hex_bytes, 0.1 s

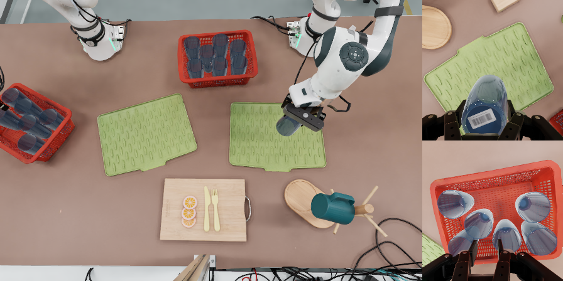R -810 811 458, 10 100 -1, -81 8 58, 36. L 273 830 395, -12 99 2, -84 -11 53, 66. Camera 1040, -3 93 35, 100 3 0

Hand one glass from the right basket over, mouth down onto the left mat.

85987A82A7DB81080C9967CA7A38918307EA819B79
